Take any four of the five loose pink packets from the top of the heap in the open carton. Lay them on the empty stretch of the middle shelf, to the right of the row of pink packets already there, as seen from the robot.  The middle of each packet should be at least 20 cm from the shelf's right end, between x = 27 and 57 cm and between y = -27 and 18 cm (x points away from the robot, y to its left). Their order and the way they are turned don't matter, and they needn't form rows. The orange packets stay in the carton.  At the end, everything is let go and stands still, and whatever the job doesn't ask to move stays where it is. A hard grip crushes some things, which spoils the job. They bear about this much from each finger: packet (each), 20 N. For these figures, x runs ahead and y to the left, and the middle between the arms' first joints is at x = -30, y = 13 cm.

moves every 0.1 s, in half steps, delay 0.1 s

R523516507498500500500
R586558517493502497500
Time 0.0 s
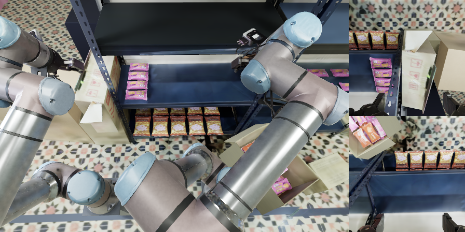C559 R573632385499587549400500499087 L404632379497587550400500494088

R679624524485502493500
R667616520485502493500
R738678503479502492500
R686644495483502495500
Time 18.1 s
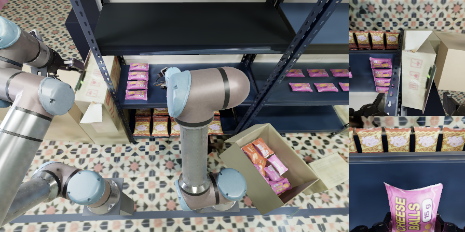C559 R501729441499588548400500497063 L404632379497587550400500494088

R502516502
R502514502
R502514502
R502512502
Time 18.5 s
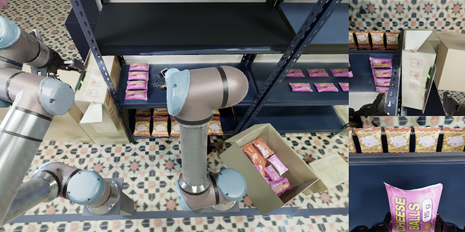C559 R501731441498588548400500497063 L404632379497587550400500494088

R502510502
R502510502
R502508500
R502508500
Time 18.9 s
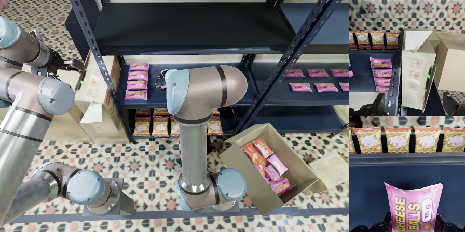C559 R501733441498588548400500497063 L404632379497587550400500494088

R502508500
R502508500
R502508500
R502508500
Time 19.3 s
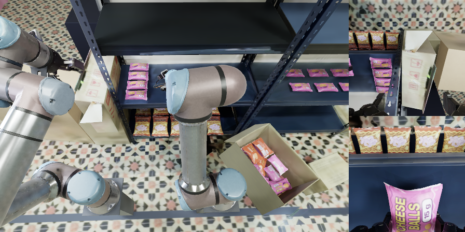C559 R500734441498588548400500497063 L404632379497587550400500494088

R502508500
R502508500
R502508502
R502506502
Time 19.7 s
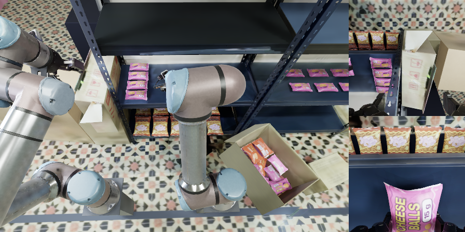C559 R500735441498588548400500497063 L404632379497587550400500494088

R502504502
hold
hold
hold
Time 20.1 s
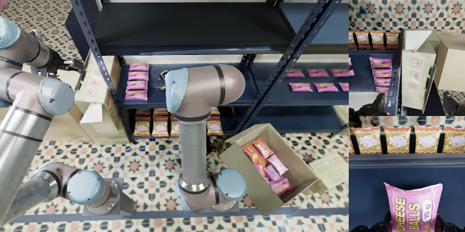C559 R500735442498588548400500497063 L404632379497587550400500494088

hold
R502500498502500500513
R502500498500500500513
R500500498500500500513
R501502496500500500513
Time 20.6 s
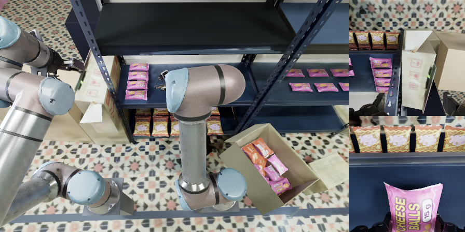C559 R501735442498588548400500497067 L404632379497587550400500494088

R500502498500500500505
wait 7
R499488496
R500478492
R498466487
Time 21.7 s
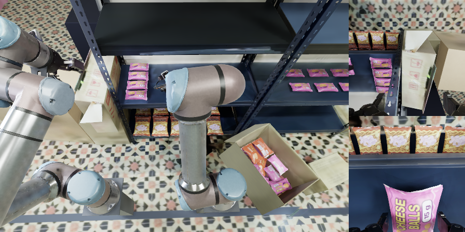C559 R501735442498588548400500497075 L404632379497587550400500494088

R499458484
R500454480
R498454477
R500452478
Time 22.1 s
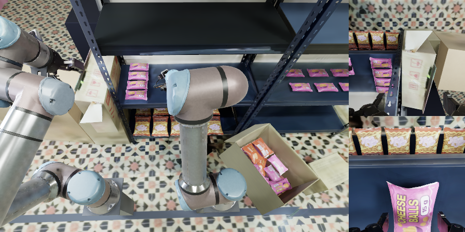C559 R501731440498588548400500497075 L404632379497587550400500494088

R500452478
R500454478
R499466484
R498476487
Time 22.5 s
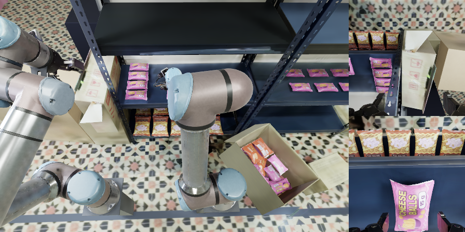C559 R501726437498588548400500497075 L404632379497587550400500494088

R498486491
R499492496
R498494498
R498496498
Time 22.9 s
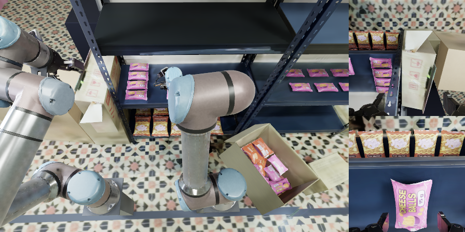C559 R501724436498588548400500497075 L404632379497587550400500494088

R498496498
hold
hold
hold
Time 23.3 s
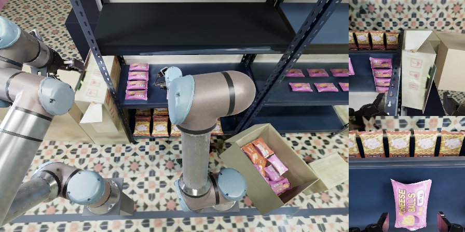C559 R501723436498588548400500497075 L404632379497587550400500494088

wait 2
R510502502
R532504502498500498500
R569506501497498495500
R614508502493498495500
R658512494489496494500
R699516484487496493500
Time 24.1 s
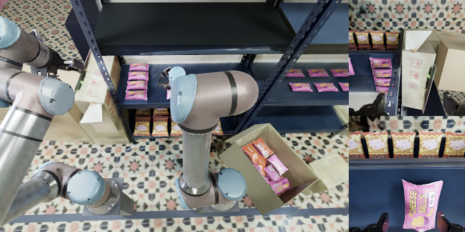C559 R508724436500588547400501497075 L404632379497587550400500494088

R732518470485494493500
R758520450485492493500
R704516456489494496500
R714516438488494498500
